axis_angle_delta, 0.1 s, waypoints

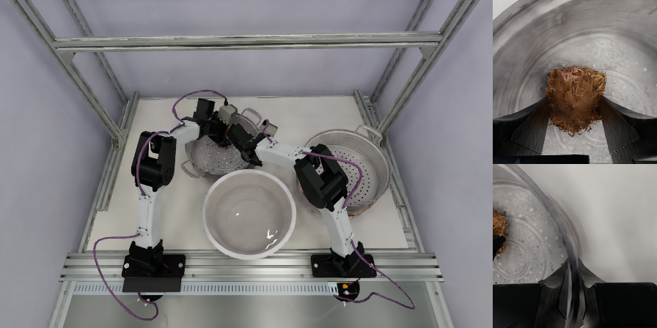R 400 -32 54, 61 -21 -76, -47 -87 -13, 9. L 516 94 27, 46 -52 -72, -72 -70 4, 65. Camera -165 -16 953, 51 2 -86, 1 -100 -2

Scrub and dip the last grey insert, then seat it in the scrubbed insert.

right gripper: 0.0
left position: -2.8 -3.6 0.0; rotation: 0.27 0.94 -0.21 2.8; gripper: 2.4
